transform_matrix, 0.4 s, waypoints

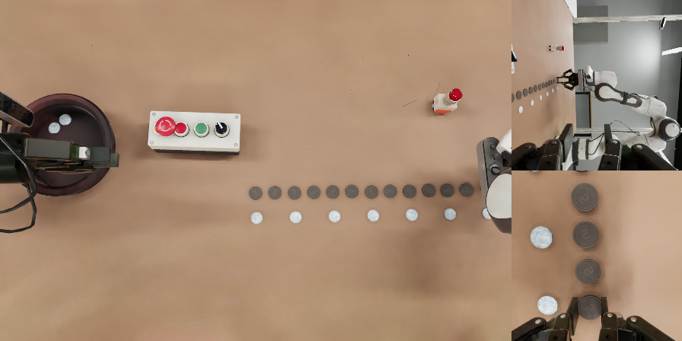R 404 -609 16, -1 0 -100, 100 3 -1, 28. L 400 97 260, 3 -100 0, -1 0 100, 38. Camera 267 -113 892, 18 -2 -98, 2 -100 2
right matrix: -0.031 0.999 -0.008 0.404 1.000 0.031 -0.001 -0.609 -0.001 -0.008 -1.000 0.016; gripper: 0.028
left matrix: 1.000 -0.007 0.031 0.400 0.031 -0.003 -1.000 0.097 0.008 1.000 -0.003 0.260; gripper: 0.038

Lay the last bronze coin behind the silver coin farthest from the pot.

right matrix: -0.031 1.000 0.005 0.403 1.000 0.031 -0.004 -0.609 -0.004 0.005 -1.000 0.026; gripper: 0.043
left matrix: 1.000 -0.007 0.030 0.400 0.030 -0.002 -1.000 0.097 0.008 1.000 -0.002 0.260
